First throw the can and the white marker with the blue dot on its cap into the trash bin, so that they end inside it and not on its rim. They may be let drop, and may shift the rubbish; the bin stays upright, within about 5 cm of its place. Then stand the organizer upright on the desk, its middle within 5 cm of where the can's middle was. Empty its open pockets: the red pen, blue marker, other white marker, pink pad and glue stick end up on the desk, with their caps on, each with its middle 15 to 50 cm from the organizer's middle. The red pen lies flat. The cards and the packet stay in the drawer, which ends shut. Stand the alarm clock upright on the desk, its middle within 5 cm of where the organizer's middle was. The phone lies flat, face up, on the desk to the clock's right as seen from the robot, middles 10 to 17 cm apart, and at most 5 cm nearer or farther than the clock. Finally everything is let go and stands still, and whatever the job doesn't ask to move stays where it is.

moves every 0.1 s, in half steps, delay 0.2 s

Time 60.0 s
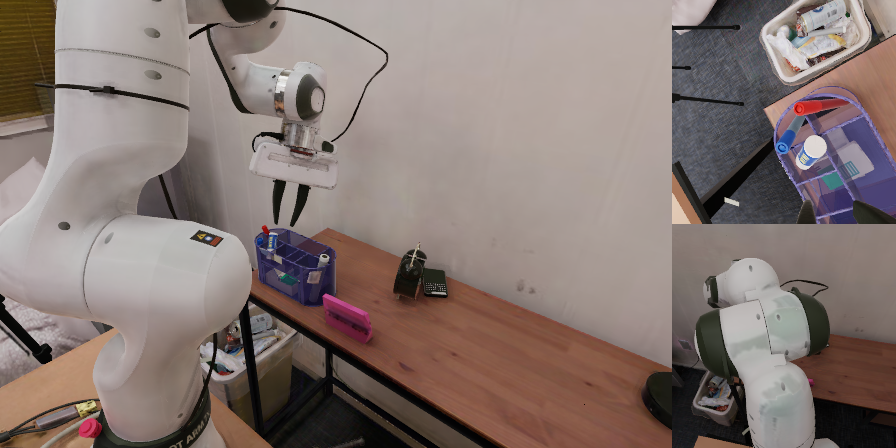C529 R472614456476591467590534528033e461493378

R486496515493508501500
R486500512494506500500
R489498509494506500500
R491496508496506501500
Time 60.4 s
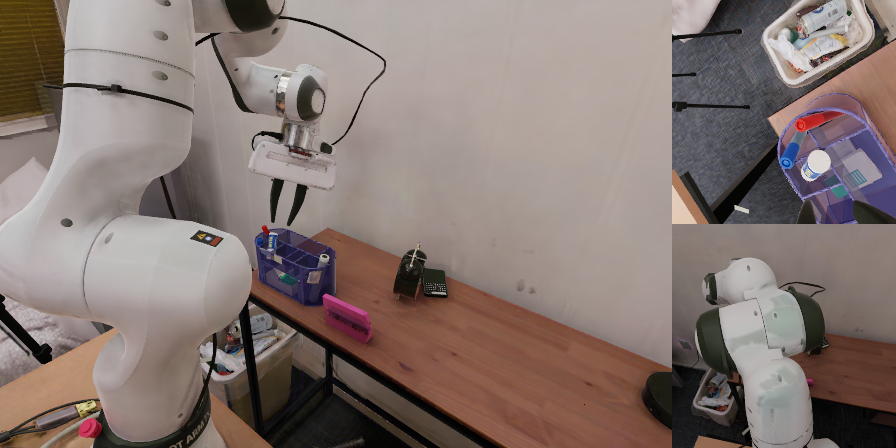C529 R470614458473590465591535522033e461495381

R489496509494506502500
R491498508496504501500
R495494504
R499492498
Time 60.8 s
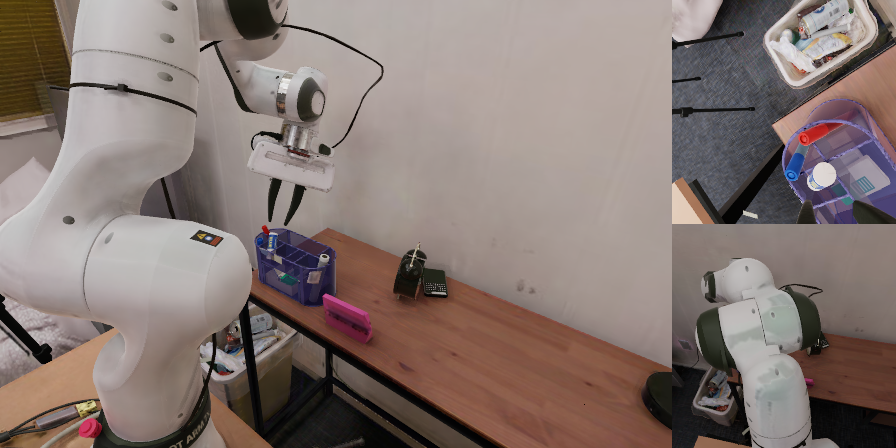C529 R468615460471589464591537518033e461497384

R500492497
R502492496
R500492497
R500492497
R500492497
R500492497
R500492497
R500494497
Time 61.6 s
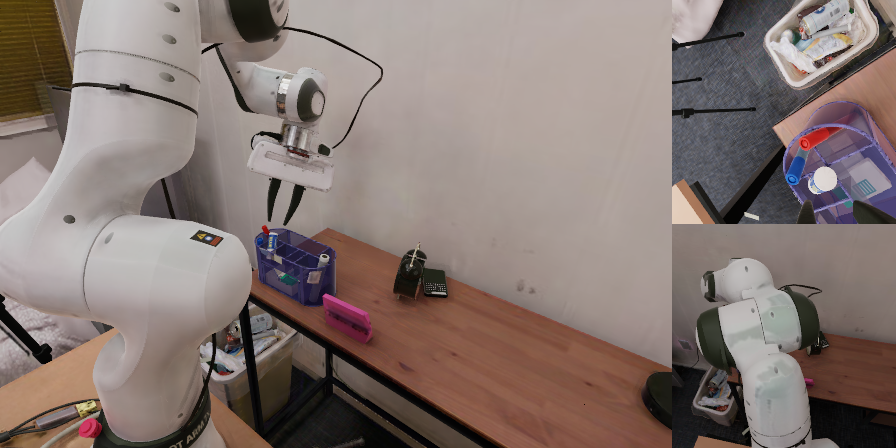C529 R468615460471589464591537518033e461498384

hold
hold
hold
R493518495494498490500
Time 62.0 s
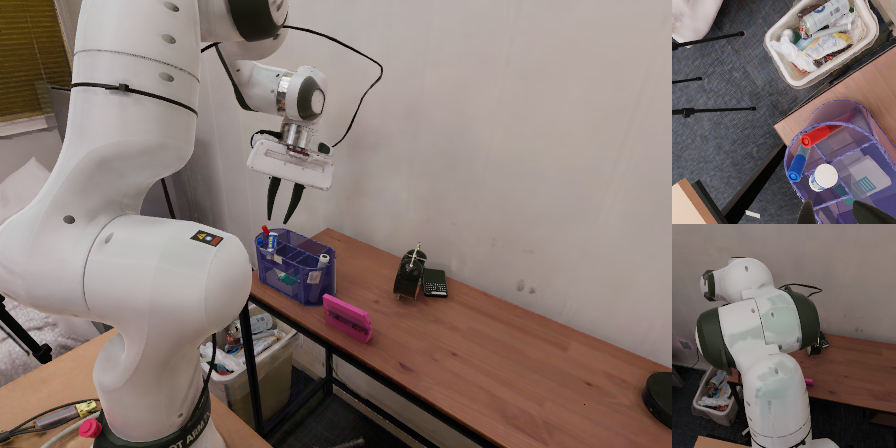C529 R468614460471589464591537518033e461498385

R486532493491498481500
R482540497490498479500
R493524501496498490500
R504516499
R504514499
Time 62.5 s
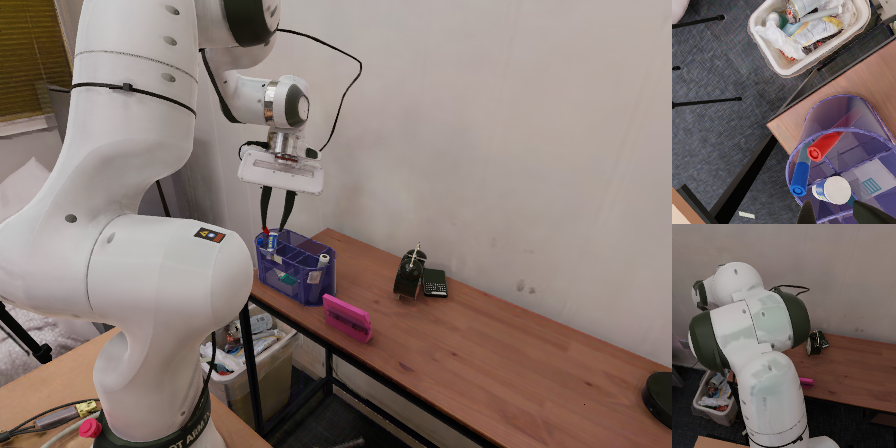C529 R465621459482589458595527517033e458500387

R497520497
R496520498
R499516498
R499516498
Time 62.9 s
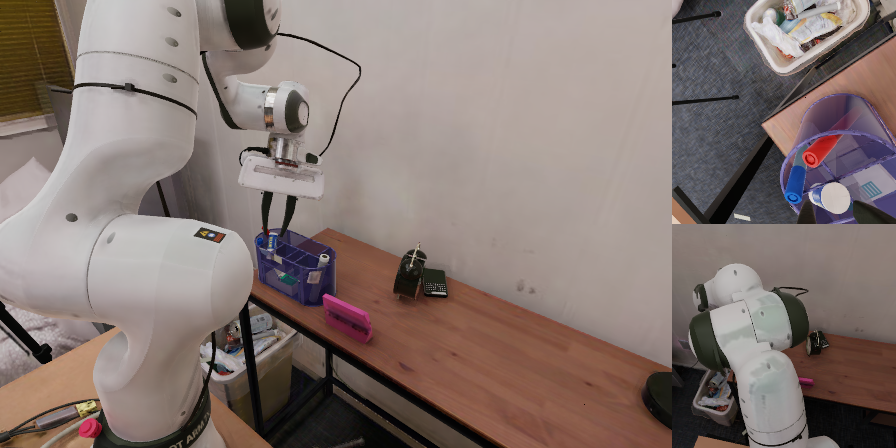C529 R465623458482589458595528518033e458501388

R497516500
R497512500
R498506501
hold
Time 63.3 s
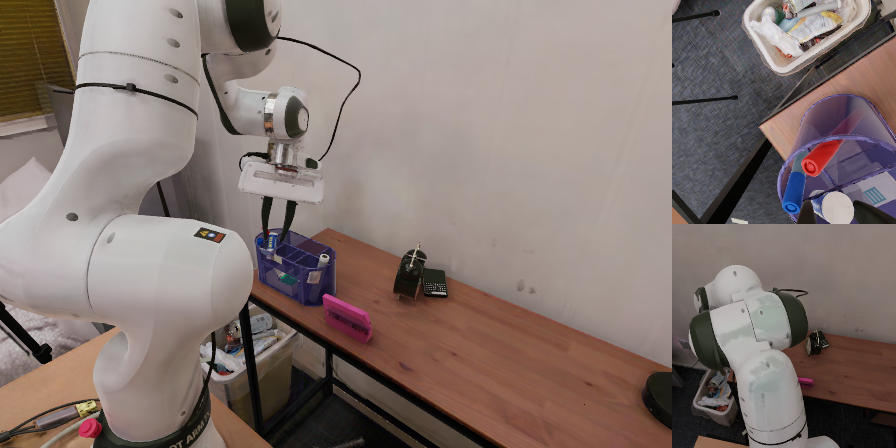C529 R465626457482589458595527518033e458501388

hold
hold
R498502501500500500476
R498502501500500500476
R498502501500500500487
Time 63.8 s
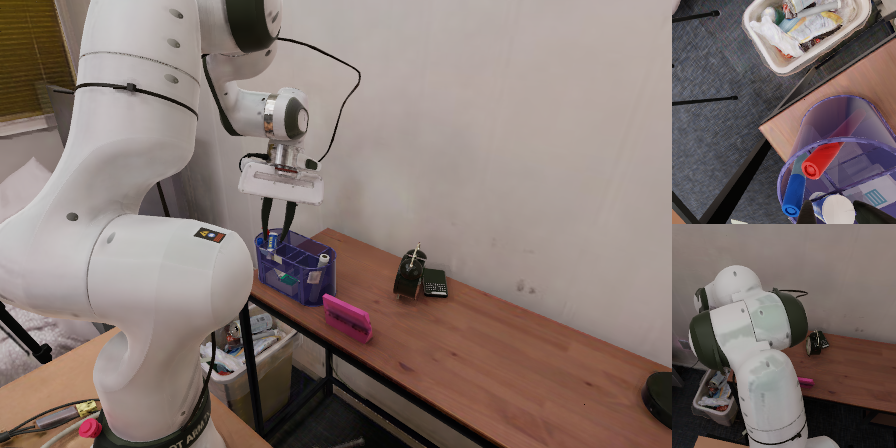C529 R465626458482589458595527518022e458501389

R500502500500502500490
R500502500500502500490
R500502500500500500490
R499482508
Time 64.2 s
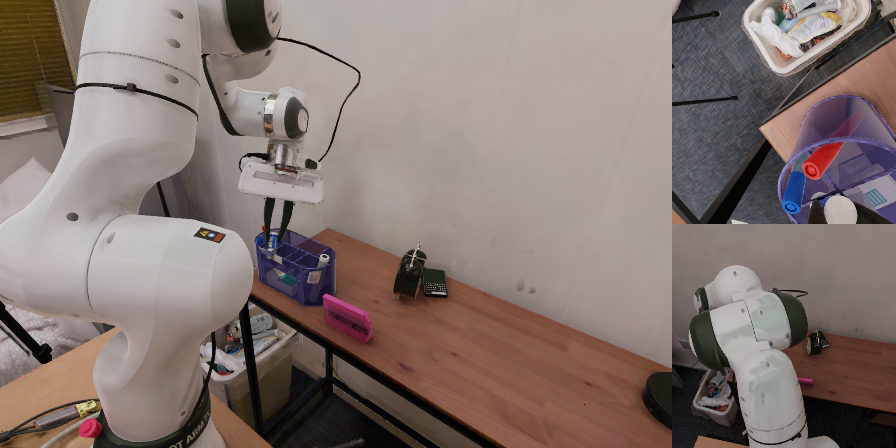C529 R465626458482589458595527517020e458501389

R502462517
R504430529
R504416531
R503446519
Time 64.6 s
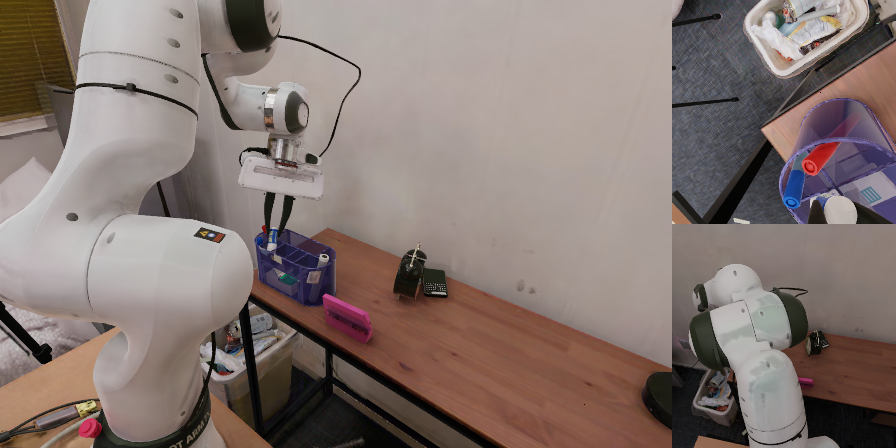C529 R465619461482589459595527518020e458501388

R501484504
R502510496
R500504500
hold
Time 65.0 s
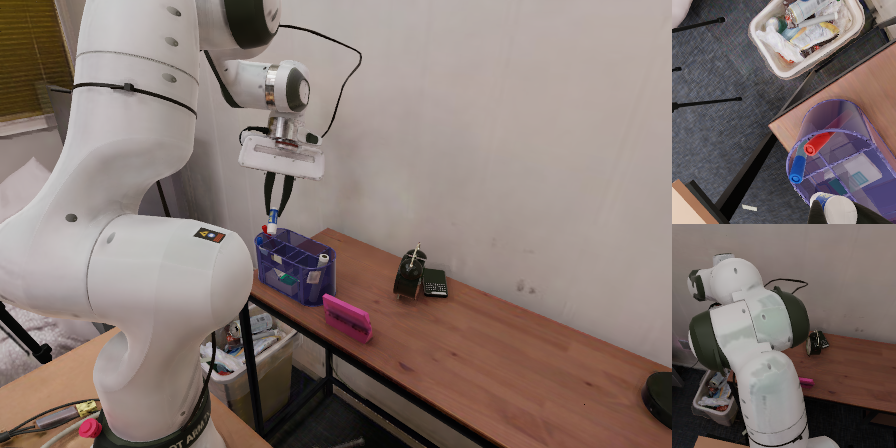C529 R465613463482589458595528517020e458500387

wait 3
R526494488511496501490
R548490476521492503490
R562488462528490502490
R557488459527490500490
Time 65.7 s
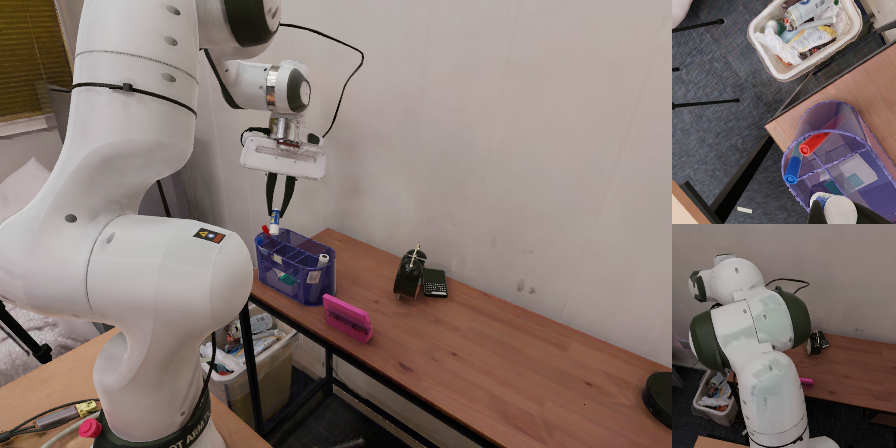C529 R470612462482592464594527522020e459497383

R551492464527488500490
R555492463527488503490
R557492461527490503490
R552492460527490503490
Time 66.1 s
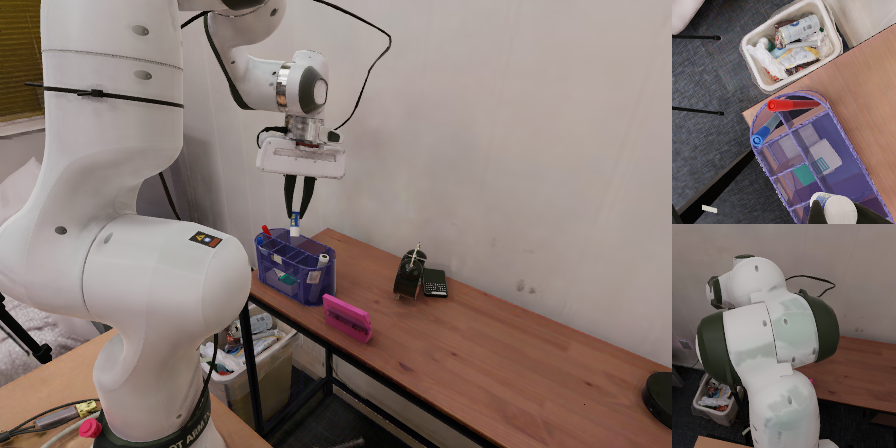C529 R482609454484597481591522535020e461487368

R548494458528490502490
R550496457528490502490
R550500457528490502490
R548504458527490503490
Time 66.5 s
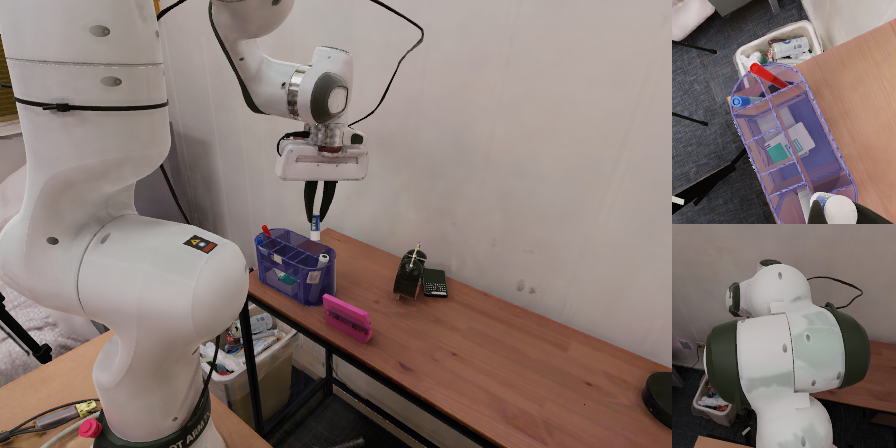C529 R493607446483599499588516545020e461482356

R547510459527490503490
R547514456527490503490
R543522458528490502490
R540528457528490502490
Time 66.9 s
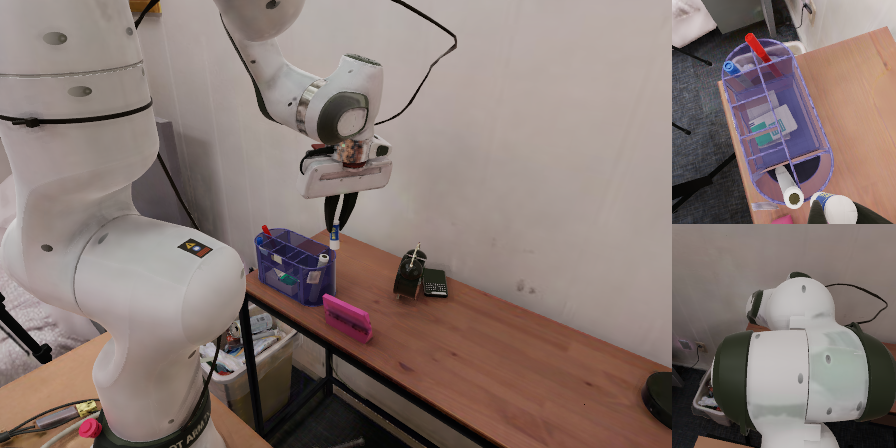C529 R504609437481597515584508554020e461480347

R534540460523492502490
R529548464515494502490
R522558473507498502490
R520562477
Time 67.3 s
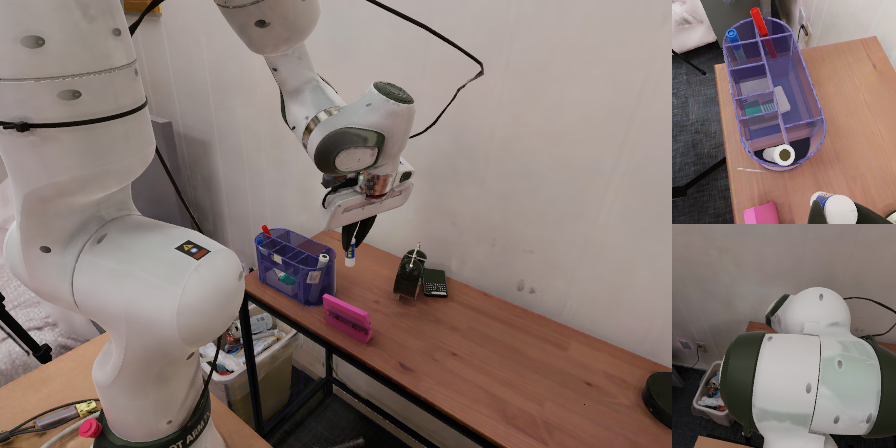C529 R511616428478593529581501559020e463480346

R511564482
R508558488
R506540495
R504532499
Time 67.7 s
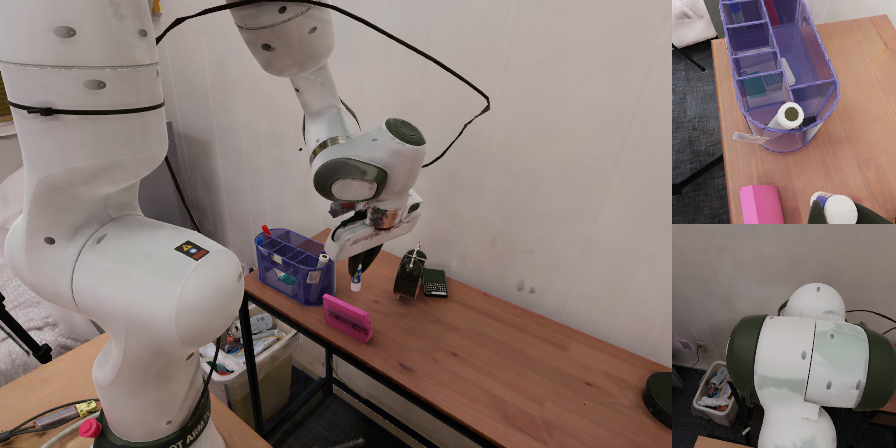C529 R513629424477593530581501559020e467483354

R502528499
R502534496
R503528497
R503520500
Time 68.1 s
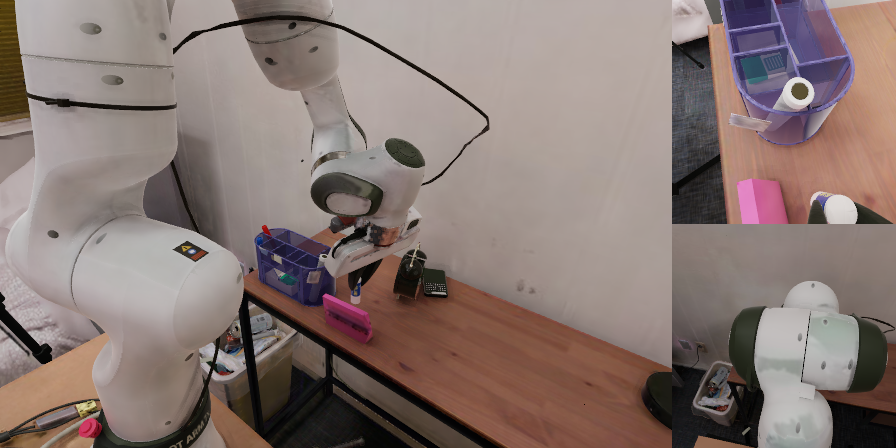C529 R513635423477593530581501559020e469485359

R503516500
R504516502
R503516503
R503518500
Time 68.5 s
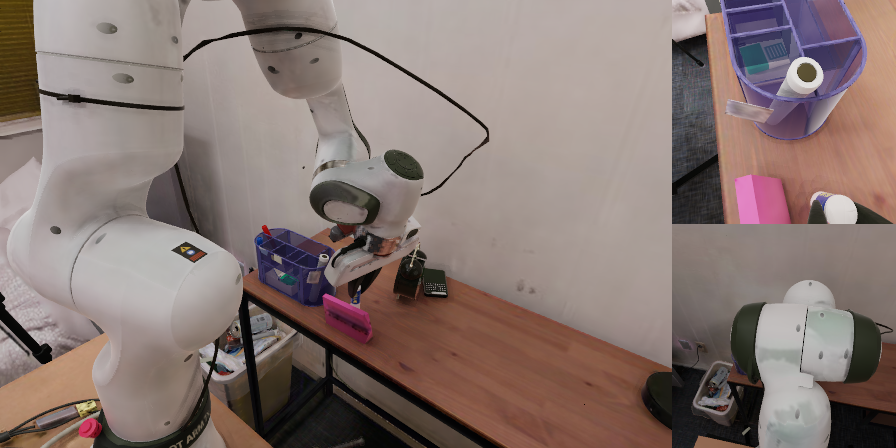C529 R513638423477593530581501559020e471487363

R503516500
R504508502
R504502502
hold
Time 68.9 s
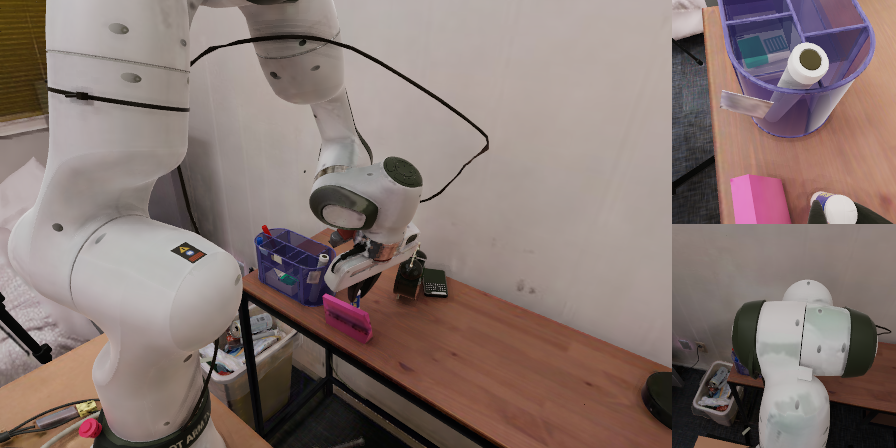C529 R513641423477593530581501559020e472488365

hold
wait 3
R500500500499500498514
R500500500500500500514
R502488499500500500510
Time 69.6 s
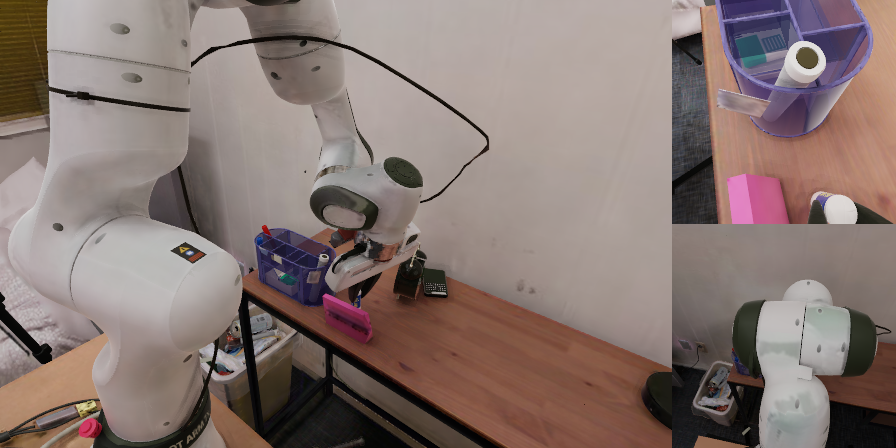C529 R513641423478593530581500559023e472488365

R502478496
R503456492
R502444487
R495440494486496493500
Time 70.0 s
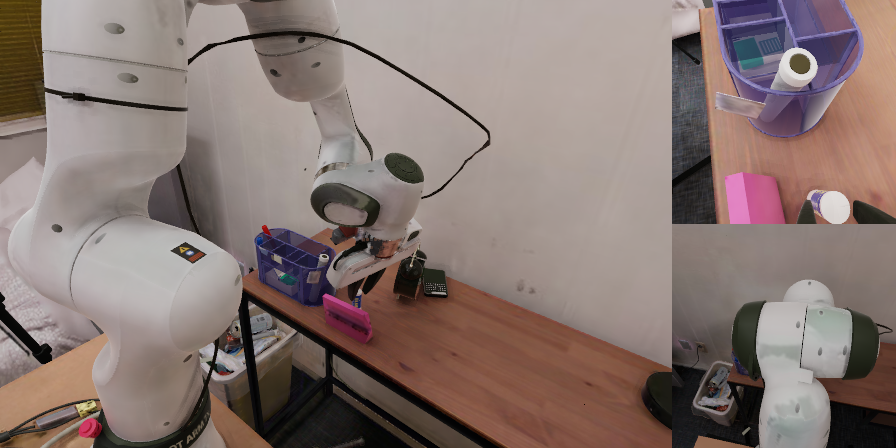C529 R514637422478593530581500559033e470486361

R484448500473494487500
R483470504477496488500
R482470507477496488500
R485464507470496487500
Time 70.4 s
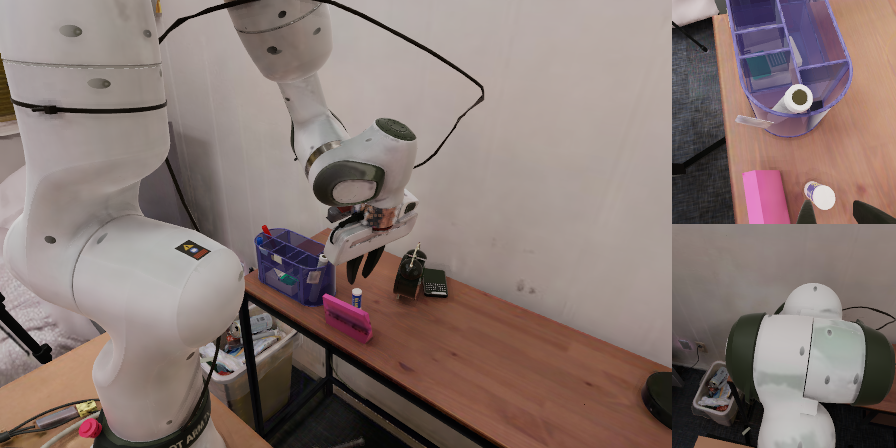C529 R512627424484597519579502562033e465482353

R467452523463494482500
R464454526464494481500
R472466519464494481500
R470466526464494481500
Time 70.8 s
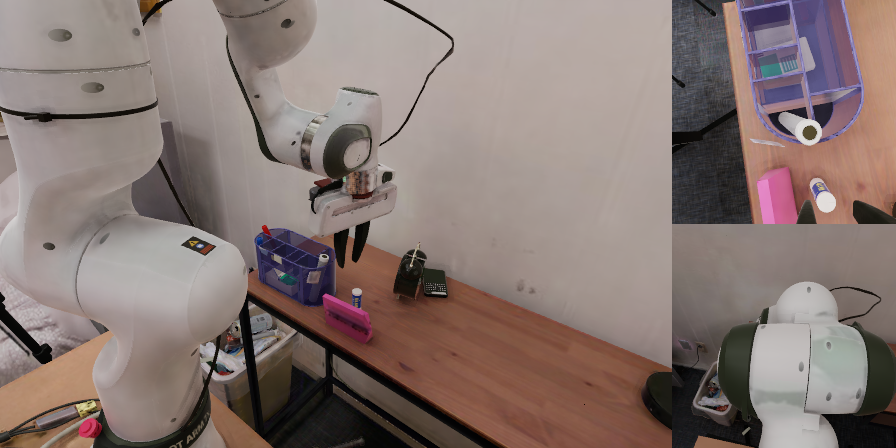C529 R507619427494600497576507564033e462481352

R470472529468496485500
R479480521475498487500
R488486513481498490500
R489488509485498492500
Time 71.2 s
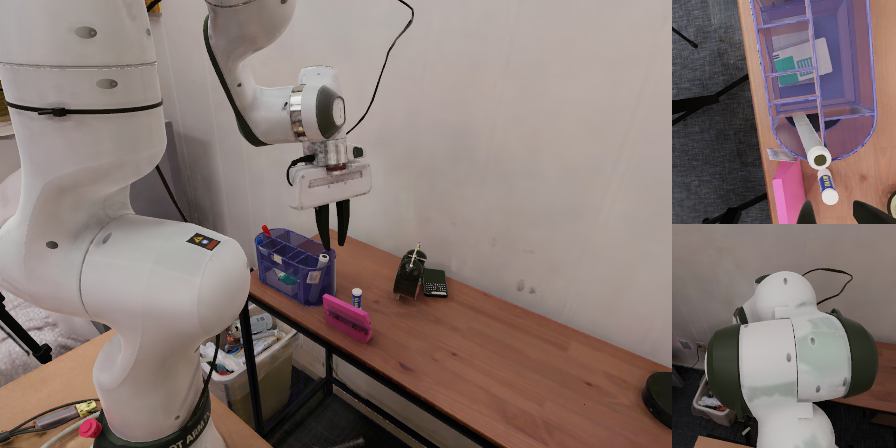C529 R500613432505597475575513565033e460482356

R489496509486498493500
R492502507488498492500
R490506506488498492500
R490504506488498492500
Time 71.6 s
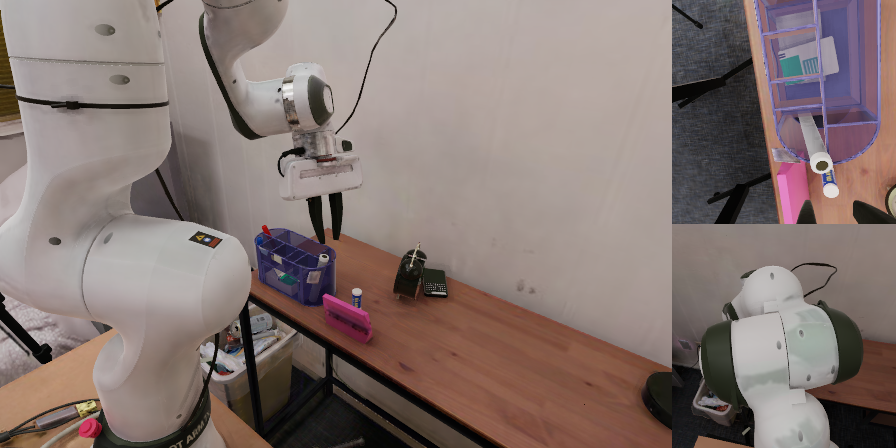C529 R498612434510594466574516565033e460484362

R492502507488498492500
R494504505488498492500
R497502503493500495500
R501498502
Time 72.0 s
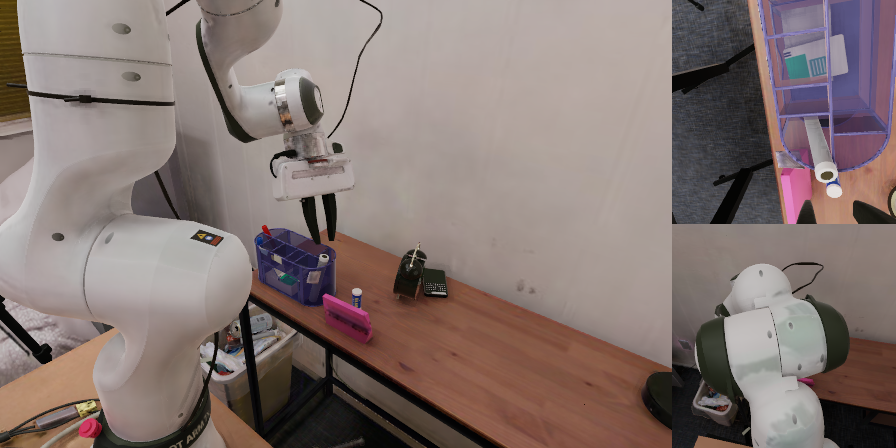C529 R495613435515590459574518565033e459486366

R504496499
hold
hold
hold
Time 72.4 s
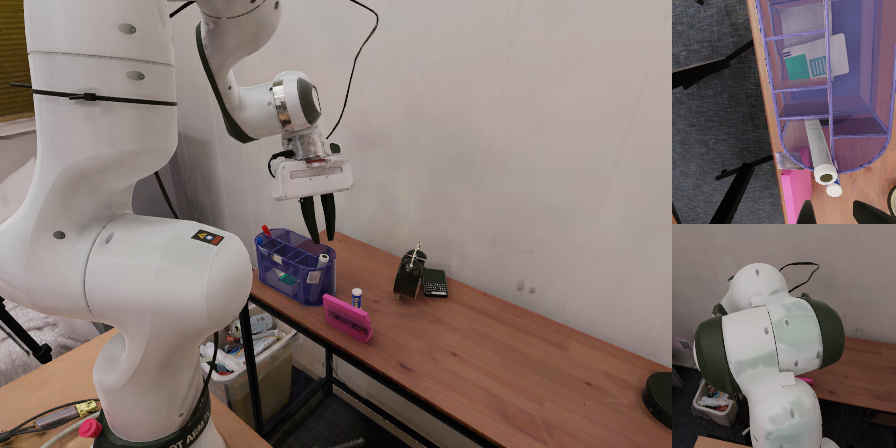C529 R495613435515590458574518565033e459487368

R502518493502492499500
R504534489503486500500
R504544489506486500500
R505526493503492500500
R506518498
R503518497
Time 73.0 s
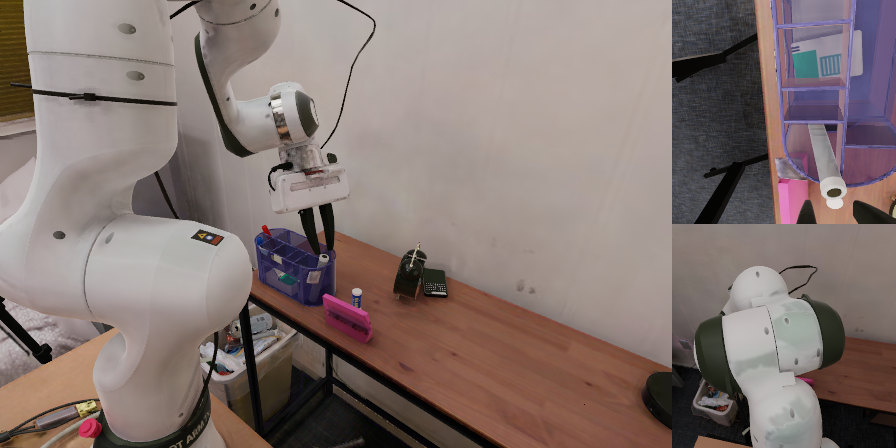C529 R496619433519590462568516571033e459487368

R504522499
R504520499
R504516499
R503516497
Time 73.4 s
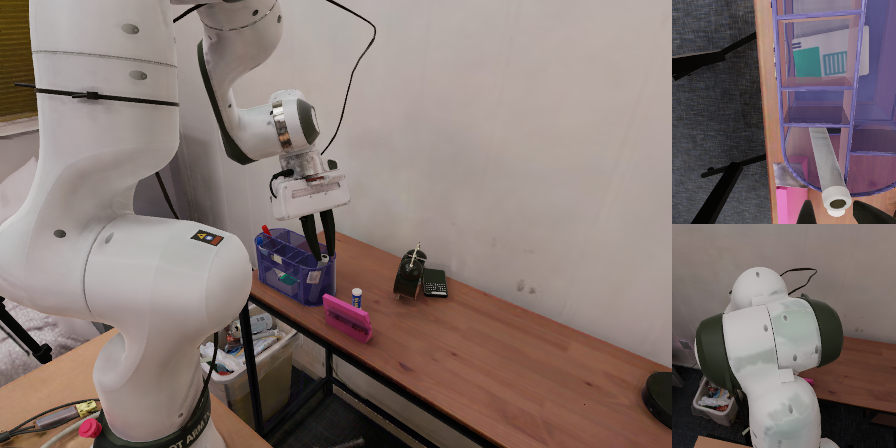C529 R496623433519590461568517571033e460487369

R503518497
R504514499
R503508500
hold
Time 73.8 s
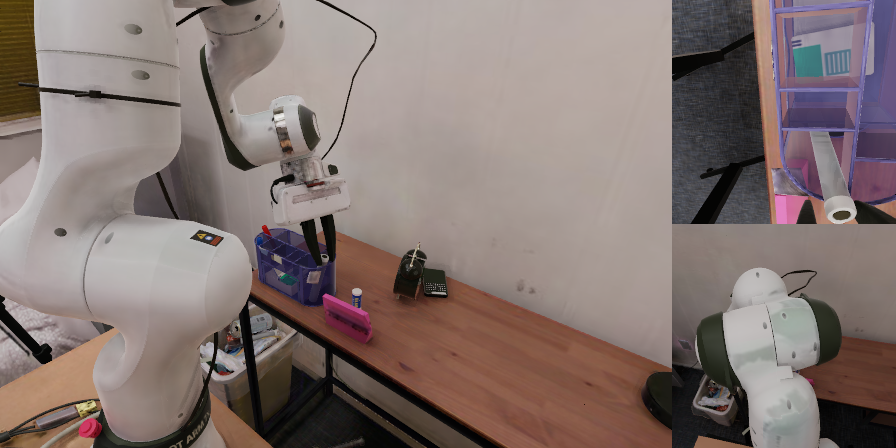C529 R496625432519590461568517571033e460488371

hold
hold
R501500502500500500476
R500500500500500500476
R500500500500500500487
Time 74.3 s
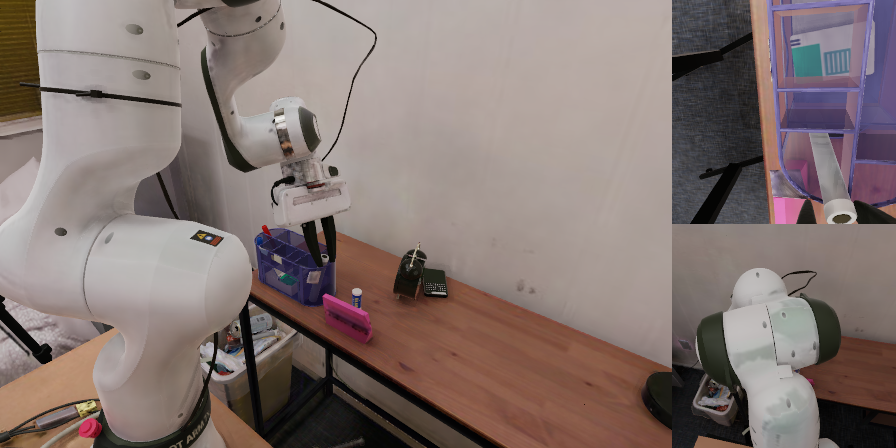C529 R497625432519590461568517571022e460488371

R500500500500500500489
R500500500500500500489
R500500500500500500489
R503478500
R506456500
R509428498
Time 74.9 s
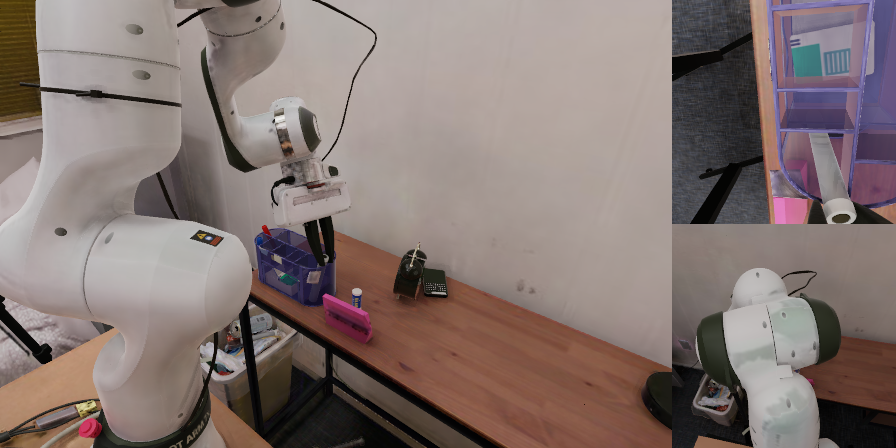C529 R497625432519590461568516571020e460487369

R509420498
R506418498
R507420499
R506420498
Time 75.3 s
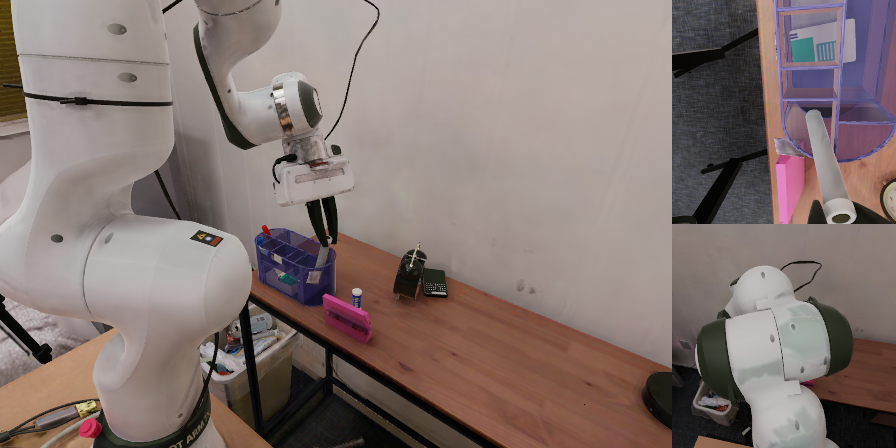C529 R499609433519590462568516572020e459484362

R506420498
R502452499
R499484498
R499508498
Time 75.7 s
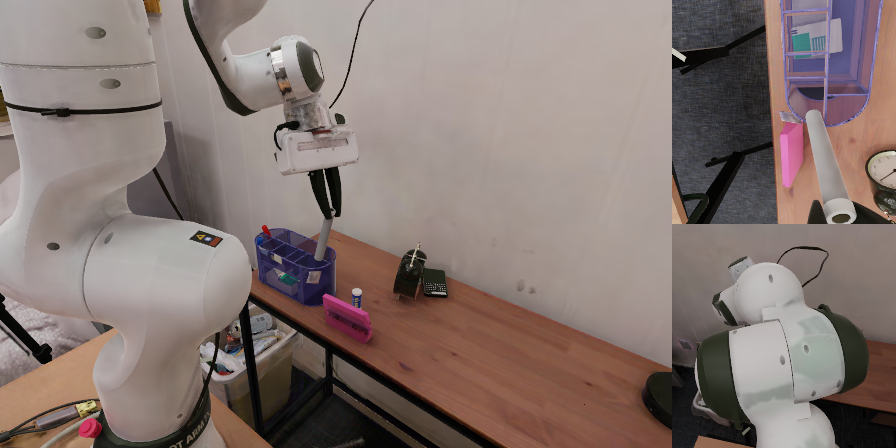C529 R500594433519590462568516572020e458481356

R498506501
hold
hold
hold
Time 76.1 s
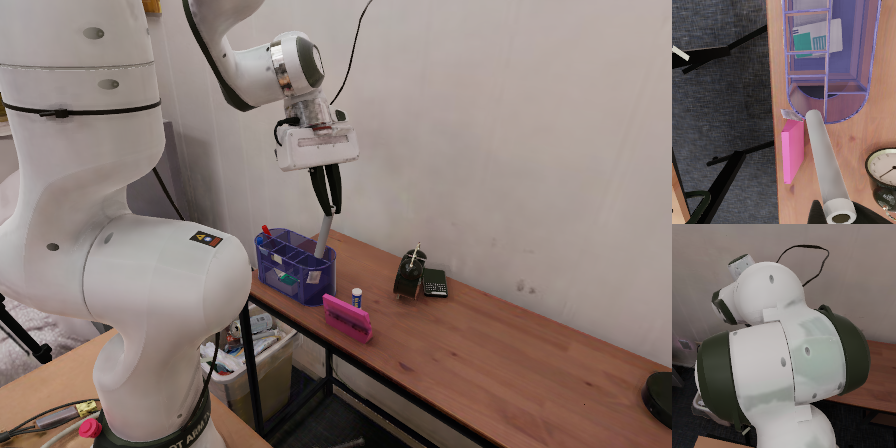C529 R500595432519590461568516571020e458481353

hold
R517502483509500508490
R536506466517500517490
R553500454524500521490
R551492458524500521490
R546490471524500521490
R552494471523500523490
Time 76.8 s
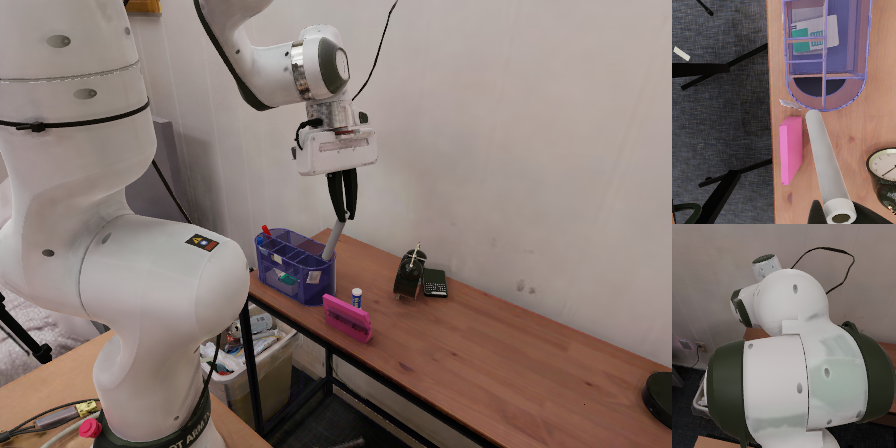C529 R509595425507597475566515573020e459479345

R556508473521500521490
R554518480521500521490
R545536487523500520490
R542548493524500521490
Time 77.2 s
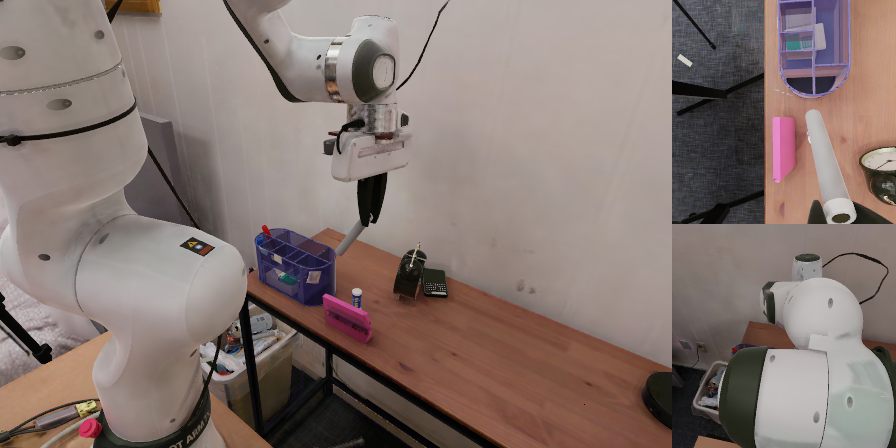C529 R520595420491599490565513575020e461479340

R530560498523500520490
R525562502523500520490
R520562504523500520490
R518562505524500521490
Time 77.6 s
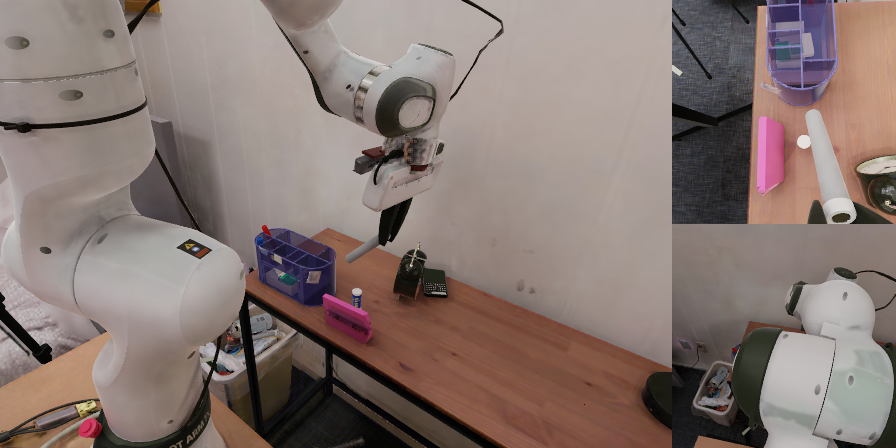C529 R527606418477597506564510577020e466480345

R517564507524500521490
R512564508523500520490
R509564508523500520490
R508562509524500521490
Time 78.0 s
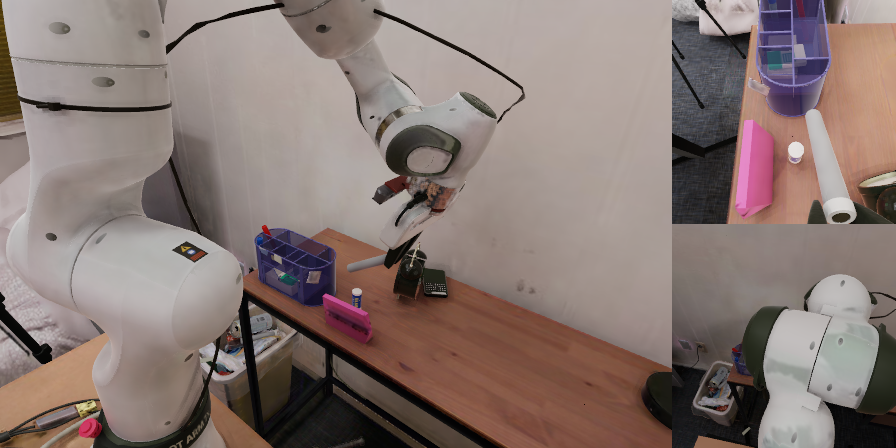C529 R530619418462590522563507578020e473485355

R508564509524500521490
R508564509523500520490
R506564510523500520490
R506558510520500520490
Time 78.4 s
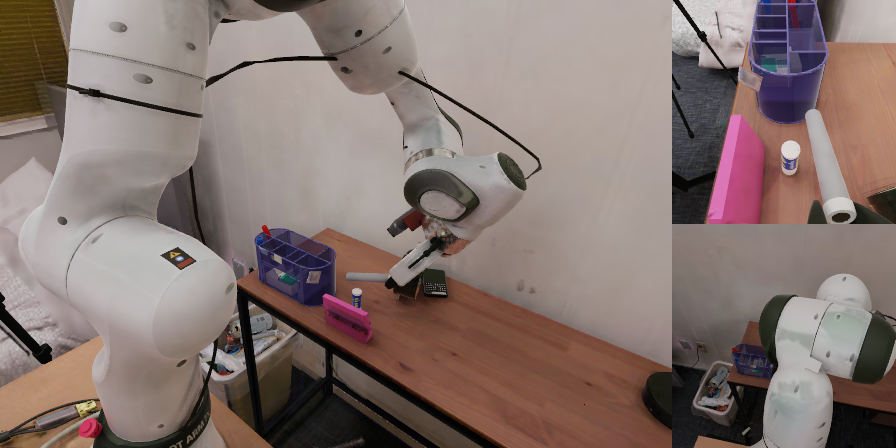C529 R531632419450579536562504578020e484494365

R507538508513500512490
R504528507511498509490
R499522508511500509490
R503532503512500511490
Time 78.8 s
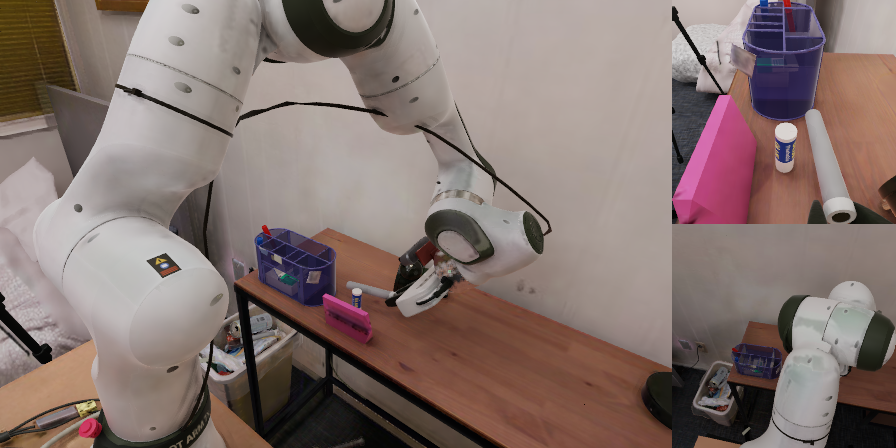C529 R531641421442569544562502579020e494503371

R506532500509500508490
R501516504507500505490
R501510504
R500514500
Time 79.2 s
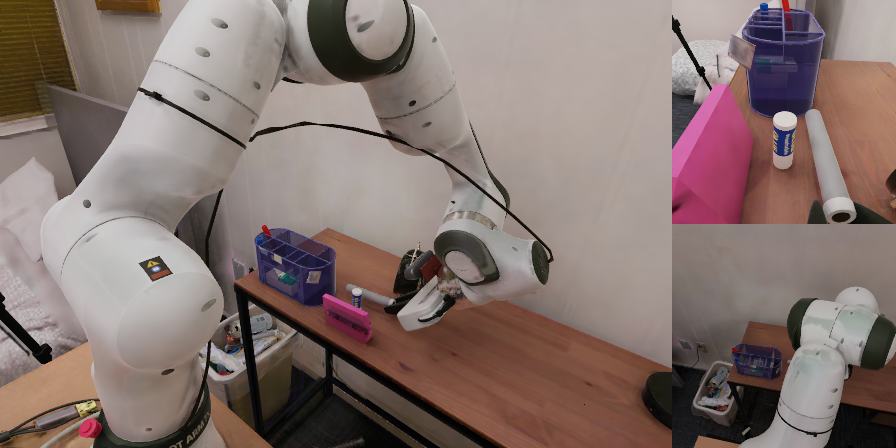C529 R532647421438562548562500578020e499508372

R500518500
R501518502
R503514503
R503508500
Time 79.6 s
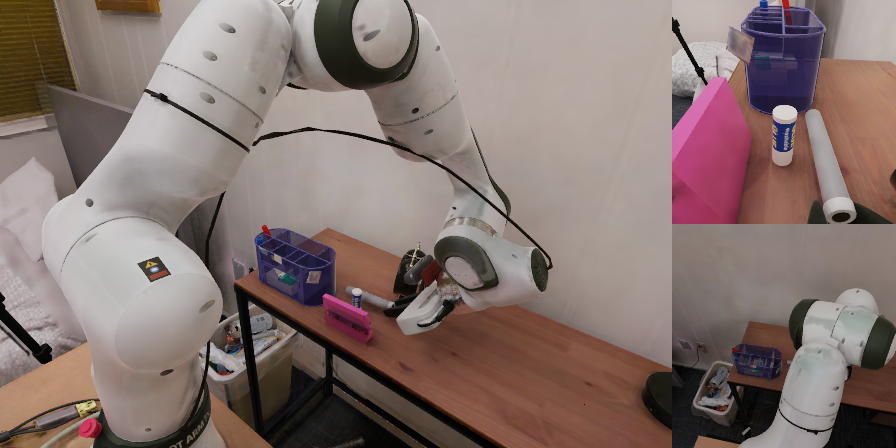C529 R531649421438562549562500578020e500510372

R503504500
hold
hold
hold
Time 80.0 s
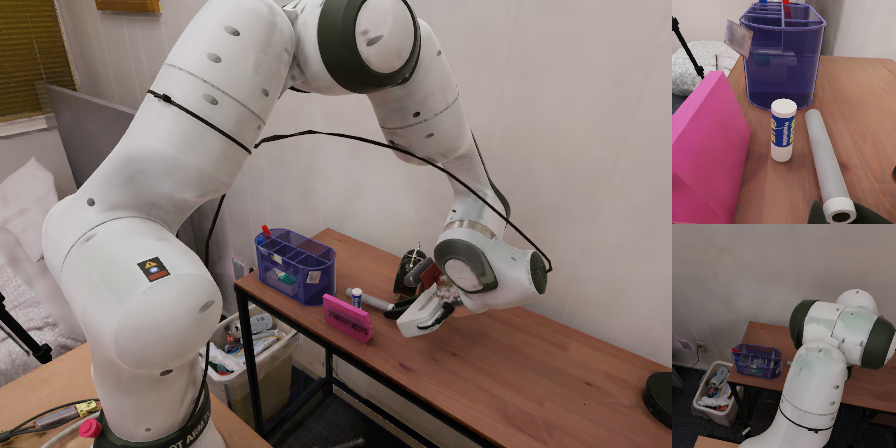C529 R532650421438562549562500578020e501511373

hold
R500502500500500500514
R500500500500500500510
R505490496500500500506
R510478494
R515458487
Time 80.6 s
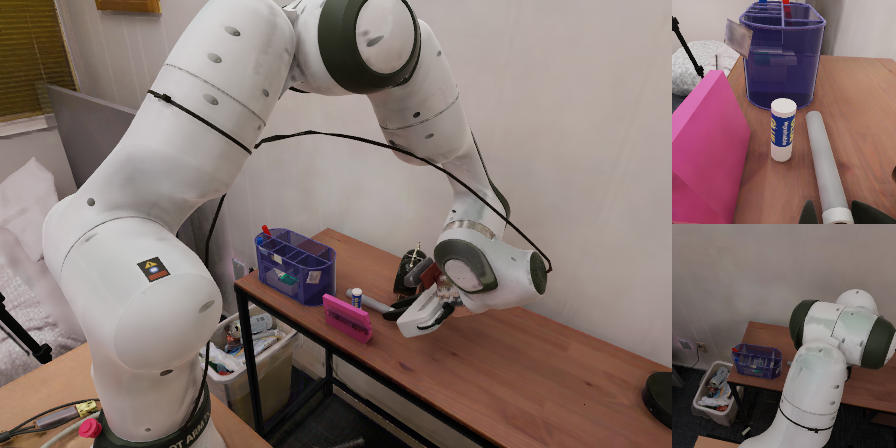C529 R532650421438562549562500578030e500510372

R517446483
R504430483489508494500
R491420484478516484500
R469412495473518478500
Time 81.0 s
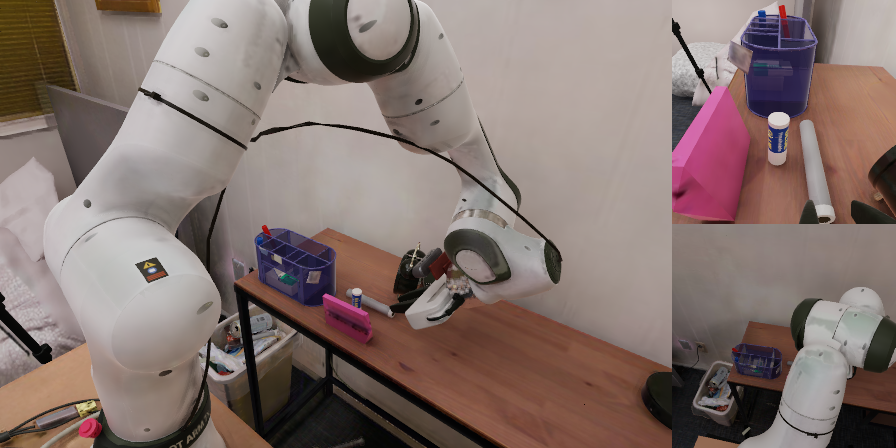C529 R536641419440563549564501577030e495503367

R460416503474520480500
R456434507473520481500
R451440511473520481500
R445448522476516481500
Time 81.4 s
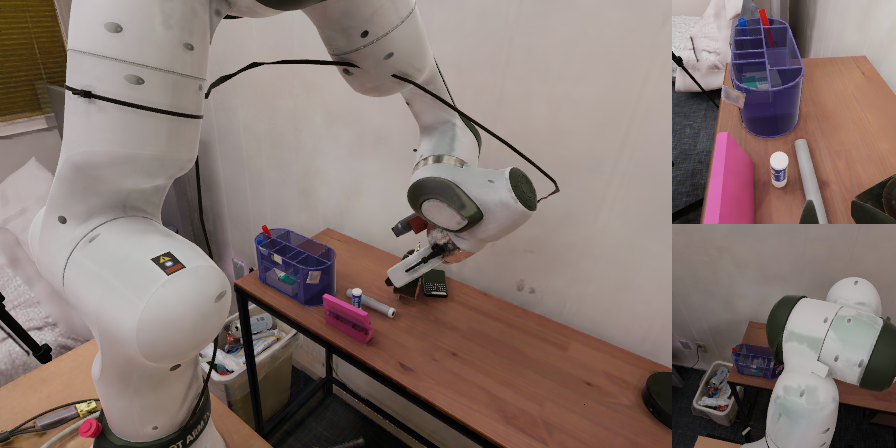C529 R530624419458579544575504566030e479488357

R447458522480516483500
R450472519480516486500
R450472522478516484500
R446472526478516484500
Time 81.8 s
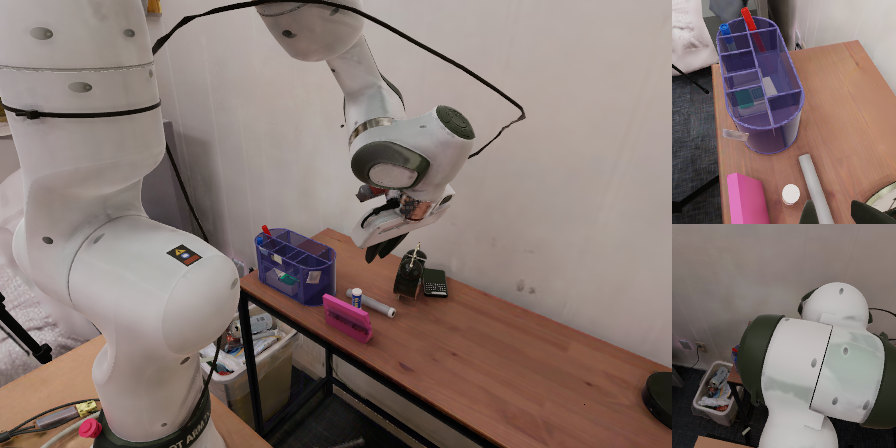C529 R520615425472590535583504556030e466481347

R444476527480516483500
R446482526480516483500
R448484529480516483500
R447486530478516484500
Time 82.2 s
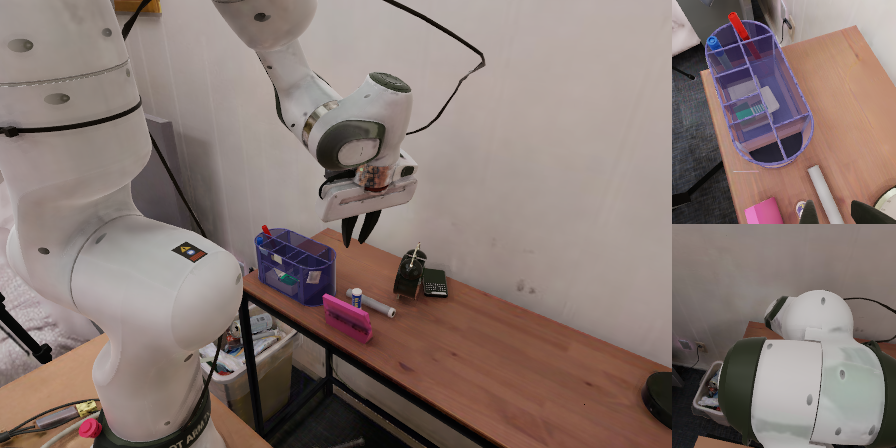C529 R509610431486596524589502546030e460479342

R450488531478516484500
R450490533478516484500
R449494536480516483500
R451498535480516483500
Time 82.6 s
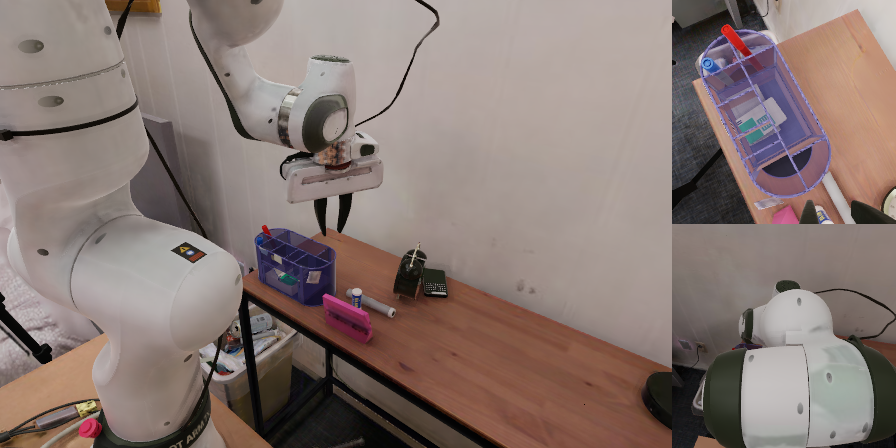C529 R497607438499599510593497535030e457479344

R451496535480516483500
R451498538478516484500
R452500539478516484500
R452502539480516483500
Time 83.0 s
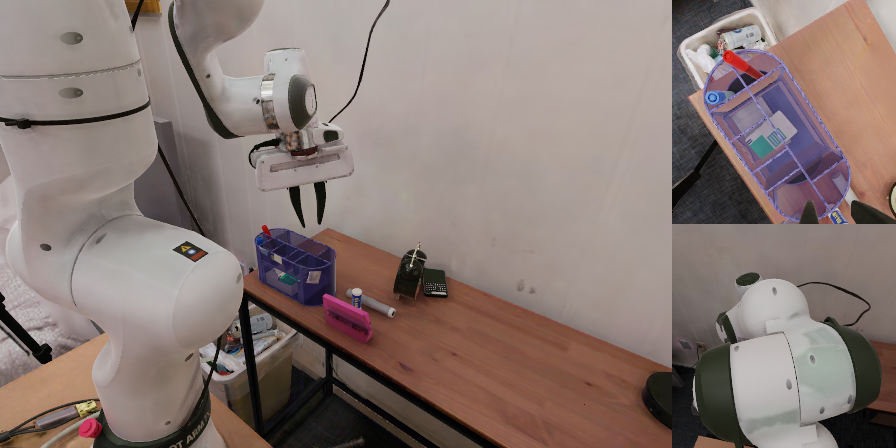C529 R486607445510599496596491525030e456481352

R452502539480516483500
R449504539480516483500
R452506542480516483500
R455508542480516483500
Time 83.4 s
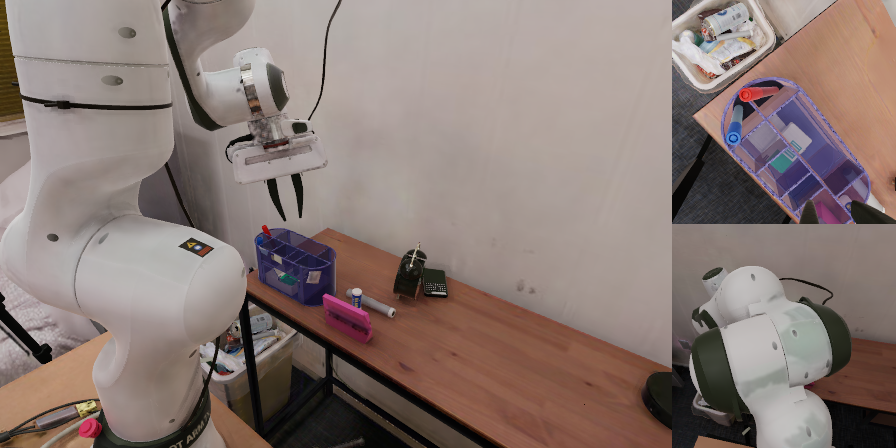C529 R475608453520596480597483516030e457486366

R453508541480516483500
R474504525486508491500
R477504523489508491500
R482502519488510489500
